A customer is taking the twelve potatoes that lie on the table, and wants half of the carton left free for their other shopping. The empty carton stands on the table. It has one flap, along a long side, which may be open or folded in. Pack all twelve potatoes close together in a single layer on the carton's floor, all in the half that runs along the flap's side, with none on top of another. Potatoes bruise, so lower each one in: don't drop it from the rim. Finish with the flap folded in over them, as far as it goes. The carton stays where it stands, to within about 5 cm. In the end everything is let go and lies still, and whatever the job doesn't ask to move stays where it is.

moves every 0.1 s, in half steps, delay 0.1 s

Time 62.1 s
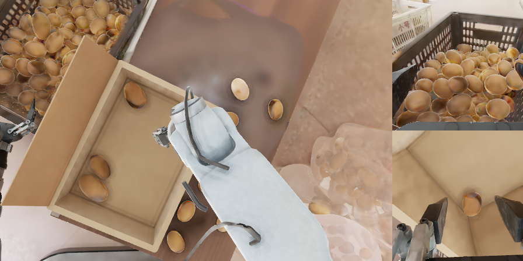C583 R511706262485598509416492446056e558579191 L411730282516527595599499483101e392723121

R549484533502504498505e467478499
R558486538501504496505
R570484546
R545490532e475490508
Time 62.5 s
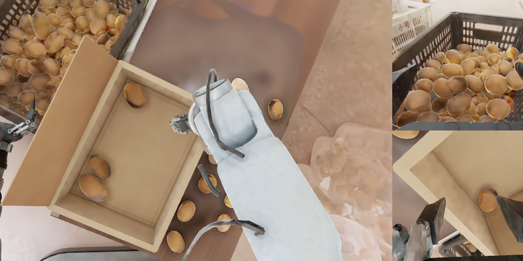C583 R521703269486599509415493447060e554577191 L411730282516527595599499483101e392723121

R547496531500504500505e462486514
R560498536
R575498545499504496500
R549500531e465500521
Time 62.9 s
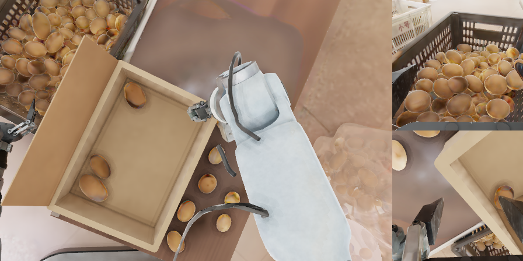C583 R532703275487599509415493449064e550577195 L411730282516527595599499483101e392723121

R547508529500504498505e452498529
R561520531499502494505
R574526535499504494500
R546518525e472516530
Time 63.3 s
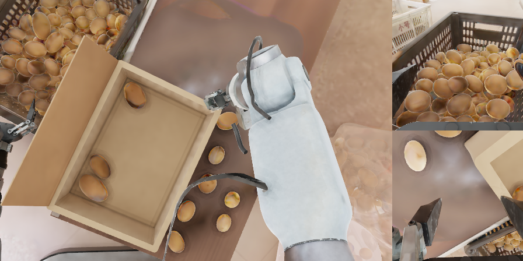C583 R542706281489599508414494450069e546580200 L411730282516527595599499483101e392723121

R544526522500504498500e467518535
R552540521497502494500
R563552519497504494500
R541534514
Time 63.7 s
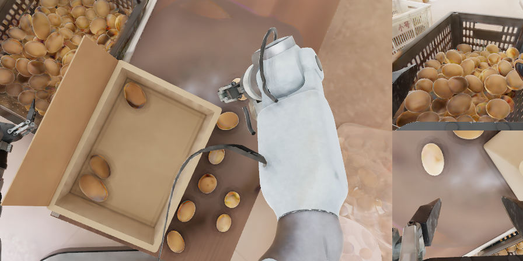C583 R550713286491599507413495452069e543585207 L411730282516527595599499483101e392723121

R536538511499502496500e486528528
R538550513e483536535
R550564507497502494500
R537544505497504496500
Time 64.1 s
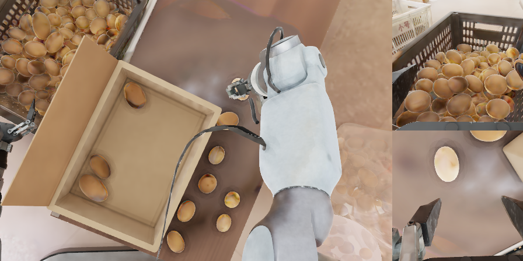C583 R558722288493600507412497453069e542592212 L411730282516527595599499483101e392723121

R525546506499502496500
R524550509499502496500
R520556501
R517544504499502496500
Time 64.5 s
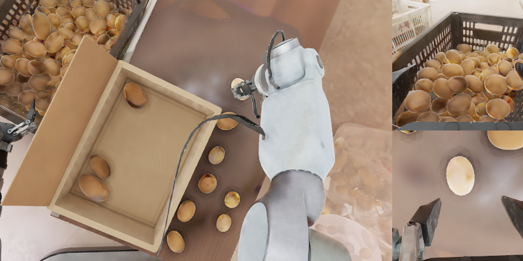C583 R563731288495600506411498454069e543599217 L411730282516527595599499483101e392723121

R513530504e488524516
R505526503e486520516
R507522503
R506522501
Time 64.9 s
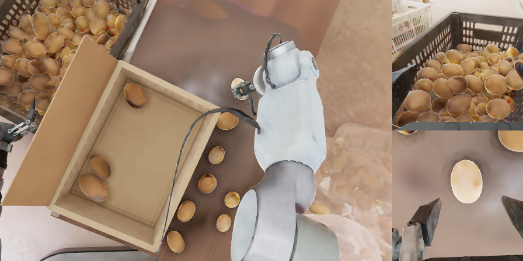C583 R564737289496600506411499455069e542604219 L411730282516527595599499483101e392723121

R505516503500500498500
R502516502
R500514502
R500514502
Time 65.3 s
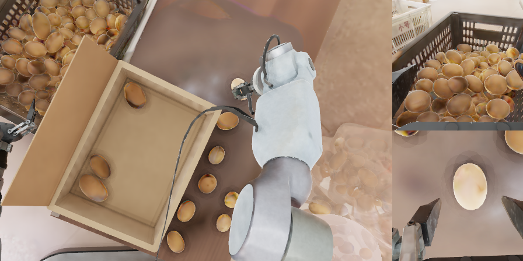C583 R565740289497600505411500455069e542606221 L411730282516527595599499483101e392723121

R501512504500502498500
R500506502
hold
hold
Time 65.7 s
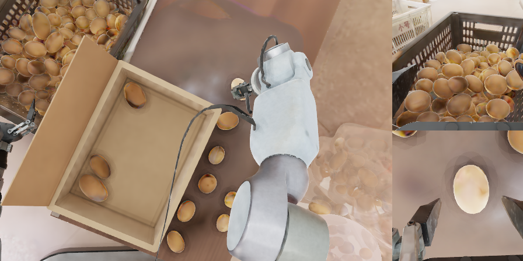C583 R565742289498600505410500456069e542608222 L411730282516527595599499483101e392723121

hold
R496514503500492500500
R494530503500486500500
R494546501500488500500
R496550501500492500500
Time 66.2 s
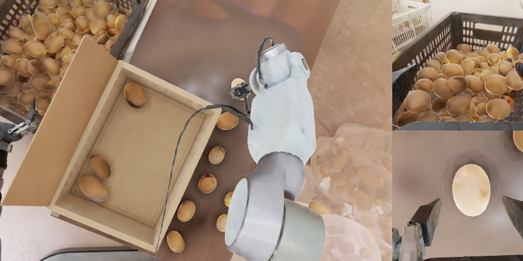C583 R564747290498600505413501450069e542611223 L411730282516527595599499483101e392723121

R498540502500496500496
R500530502
R501514504500500500466
R500506502500500500468
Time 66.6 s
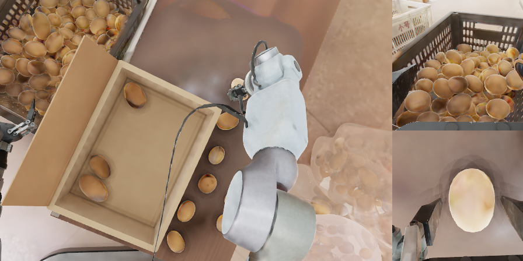C583 R564753290498600505414501449058e542615224 L411730282516527595599499483101e392723121

R500500502500500500477
R500500500500500500488
R500500500500500500488
R500500500500500500488
R500486500
R500472500
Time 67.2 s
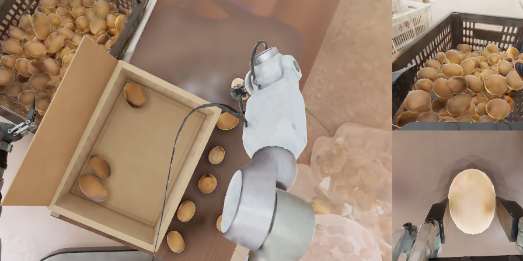C583 R564753290498600505414500449048e542614224 L411730282516527595599499483101e392723121

R500444502
R502428500
R502450502
R504480499
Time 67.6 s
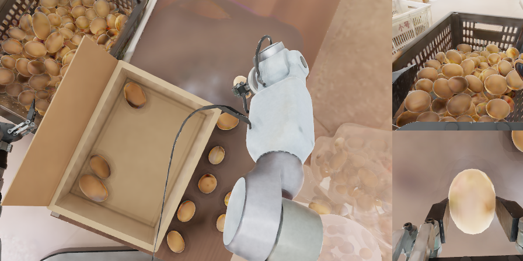C583 R564742291498600505414501449048e541609222 L411730282516527595599499483101e392723121

R503502493
R503500495
R504500497
R504500497
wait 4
R498480498500496500490
R496460499500494500490
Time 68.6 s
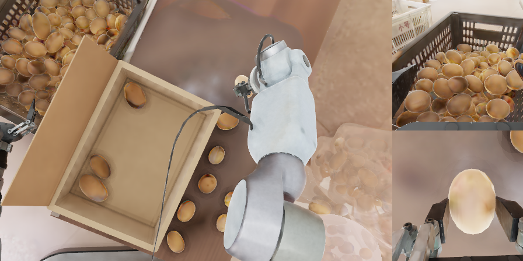C583 R564741289498600504414500448048e540606221 L411730282516527595599499483101e392723121

R480432501502490500490
R467420499502486500490
R447410496502482502490
R436410491500482502490
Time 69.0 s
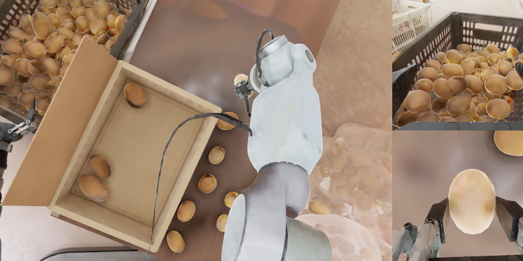C583 R559726288498600504419501441048e537596217 L411730282516527595599499483101e392723121

R425412487500482500490
R421414485502482500490e481434456
R414420480500480502490e489438451
R408424479501480504490
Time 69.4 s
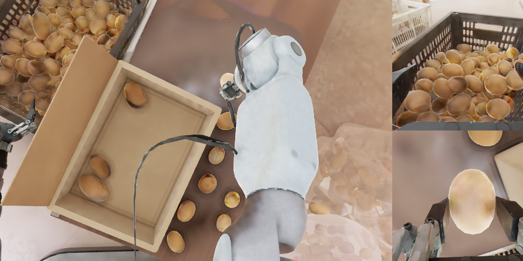C583 R544710285497600504428501431048e531584209 L411730282516527595599499483101e392723121

R416446476500484502490
R425462475502486500490
R431474470500486500490e503472467
R455484482500492500490e523486478
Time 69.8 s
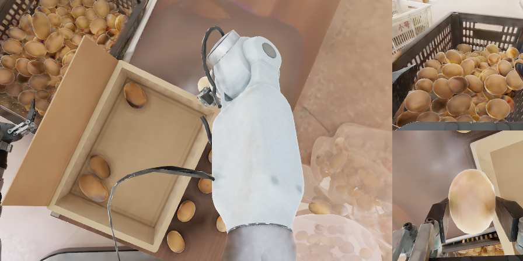C583 R530701280497600503435501424048e527576203 L411730282516527595599499483101e392723121

R451494483500492502490
R440502475500488502490
R424502467500486502490
R452502479500490500490e511494490
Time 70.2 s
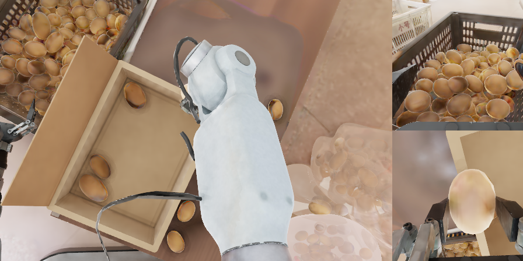C583 R520701275496600503440501420048e528573200 L411730282516527595599499483101e392723121

R455514482500490500490e516502500
R443526484500490502490
R425536473498486502490
R453522483500490502490
